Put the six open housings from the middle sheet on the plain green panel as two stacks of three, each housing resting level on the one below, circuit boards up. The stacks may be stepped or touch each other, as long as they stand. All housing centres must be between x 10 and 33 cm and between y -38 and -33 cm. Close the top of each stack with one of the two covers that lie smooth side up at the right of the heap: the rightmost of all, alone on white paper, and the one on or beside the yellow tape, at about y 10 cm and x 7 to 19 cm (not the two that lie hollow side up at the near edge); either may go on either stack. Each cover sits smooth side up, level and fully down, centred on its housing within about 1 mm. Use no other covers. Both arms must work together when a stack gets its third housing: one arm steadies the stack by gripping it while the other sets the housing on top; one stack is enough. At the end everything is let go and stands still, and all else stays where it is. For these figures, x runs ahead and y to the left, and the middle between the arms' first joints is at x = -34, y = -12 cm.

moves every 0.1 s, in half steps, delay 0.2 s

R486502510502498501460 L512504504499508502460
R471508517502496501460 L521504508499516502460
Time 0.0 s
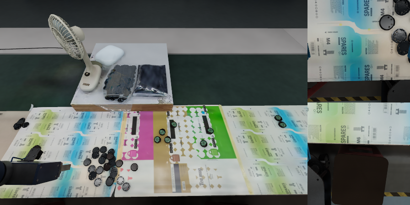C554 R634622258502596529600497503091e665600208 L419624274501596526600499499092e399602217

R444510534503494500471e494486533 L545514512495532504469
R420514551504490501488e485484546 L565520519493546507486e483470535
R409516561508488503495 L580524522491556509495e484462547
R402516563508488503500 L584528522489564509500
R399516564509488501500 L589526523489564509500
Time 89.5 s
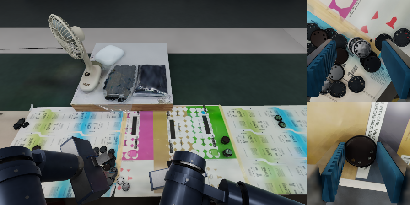C554 R519649267500600500598500519028e580571234 L463633276524596517558500419042e416605221

R582458526
R611482536
R627494542
R625492538
R626494537
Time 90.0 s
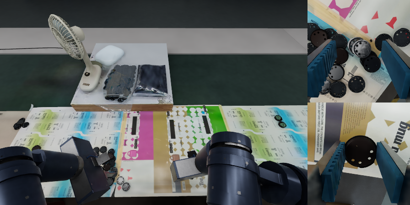C554 R538638273500600500598500520028e598574243 L463633276524596517558500419042e416605221

R625494538
R620494538
R612494535e569518492
R577498527e539516490
R546504522
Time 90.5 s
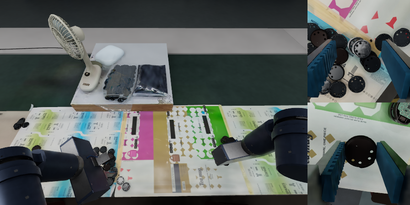C554 R571636284500600501598500520028e623579246 L463633276524596517558500419042e416605221

R519508521
R503512519
R498510513
R497506508
R499504504e486508495
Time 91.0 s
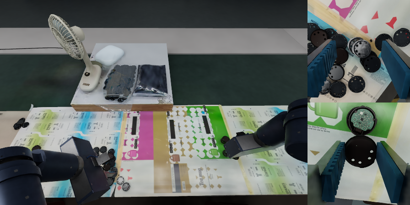C554 R580638289500600500598500519028e628581245 L463633276524596517558500419042e416605221

Re488508496
hold
hold
hold
R499500512
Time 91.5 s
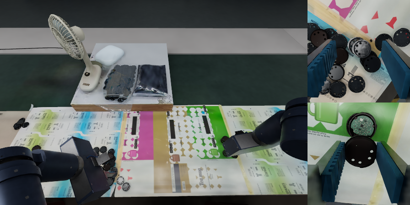C554 R579638290500600500598500519028e627581245 L463633276524596517558500419042e416605221

R498502520
R498506520
R499510516
R499514509
R499516502e486512492
R500516500e487514491
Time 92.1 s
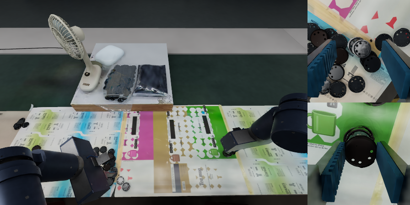C554 R579640294500600500598500519028e625580246 L463633276524596517558500419042e416605221

R498516499
R500512500
R501510498
R500508500
R500506500
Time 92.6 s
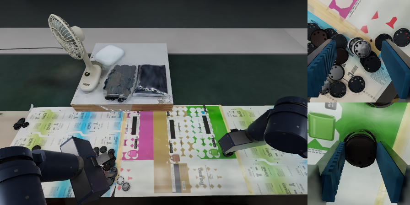C554 R579644294500600500598500519028e624582244 L463633276524596517558500419042e416605221

hold
hold
hold
hold
hold
R500502500
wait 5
R500504500
hold
hold
hold
hold
R500500500498502499532
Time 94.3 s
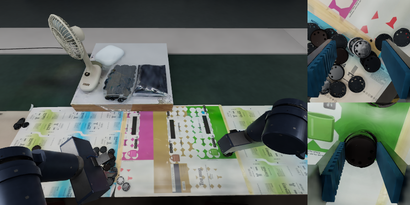C554 R579645294500600500598500519028e624583244 L463633276524596517558500419042e416605221

R500500500498500499532
R500500500500500500518
hold
hold
hold
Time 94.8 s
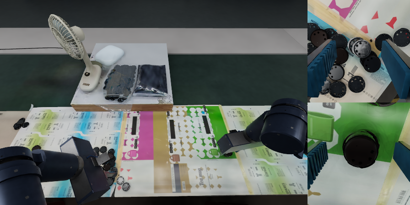C554 R579645294500600500598500519060e623583244 L463633276524596517558500419042e416605221

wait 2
R500486500
R500472500
R501450506518506503500
R503432510534514504500
R506434509544518504500
R505436511550518506500e522542464
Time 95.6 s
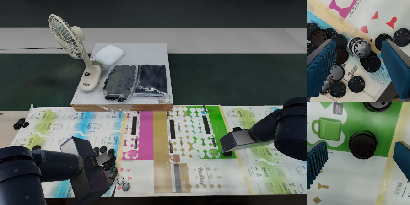C554 R578637295499600509599500515060e625583244 L463633276524596517558500419042e416605221

R505458506535512502500e511532471
R503476502520508502500
R500488503510504502500
hold
hold
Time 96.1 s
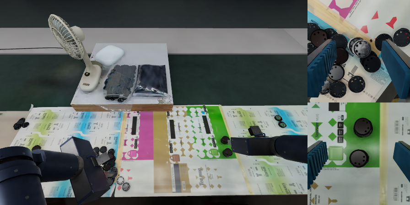C554 R579624297498592540600501502060e630591238 L463633276524596517558500419042e416605221

hold
hold
hold
hold
hold
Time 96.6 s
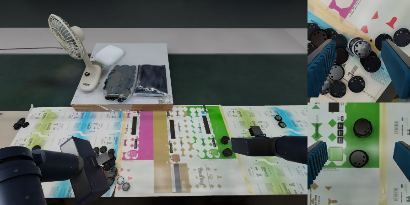C554 R579624297498592540600501502060e631591237 L463633276524596517558500419042e416605221

hold
hold
hold
hold
hold
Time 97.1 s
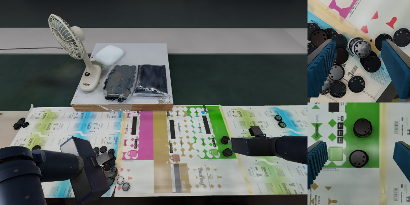C554 R580624297498592540600501502060e631591237 L463633276524596517558500419042e416605221

hold
hold
hold
hold
hold
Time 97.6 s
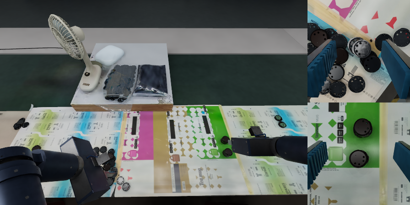C554 R580624297498592540600501502060e631591237 L463633276524596517558500419042e416605221

done
